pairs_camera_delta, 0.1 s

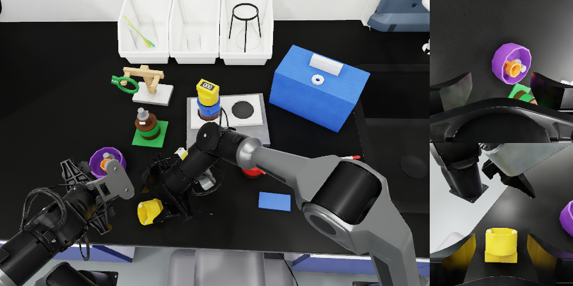R -139 136 650, -65 64 41, -47 -76 45, 73. L -266 98 645, -17 -11 98, -41 -90 -17, 78. Camera 697, -4 -48 -87

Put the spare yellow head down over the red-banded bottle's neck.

R: position x=-1 y=+9 z=+4 rotation rx=+0.1 ry=-0.3 rz=-0.1 grip=+1 | L: position x=+0 y=+0 z=+0 grip=+1
